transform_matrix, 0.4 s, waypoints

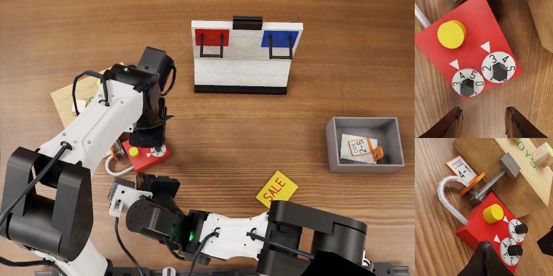R 218 169 78, 73 47 -50, 68 -41 61, 0. L 309 143 90, 3 -1 -100, 100 -4 3, 31. Camera 12 24 910, 33 0 -94, -2 -100 -1
right matrix: -0.083 0.680 0.729 0.218 0.782 -0.409 0.470 0.169 0.618 0.609 -0.498 0.078; gripper: 0.000
left matrix: 0.038 0.999 0.026 0.309 0.999 -0.038 -0.011 0.143 -0.010 0.026 -1.000 0.090; gripper: 0.031

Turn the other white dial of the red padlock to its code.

right matrix: -0.083 0.680 0.729 0.218 0.782 -0.409 0.470 0.169 0.618 0.609 -0.497 0.078
left matrix: 0.084 0.996 0.013 0.324 0.996 -0.084 -0.002 0.154 -0.001 0.013 -1.000 0.086
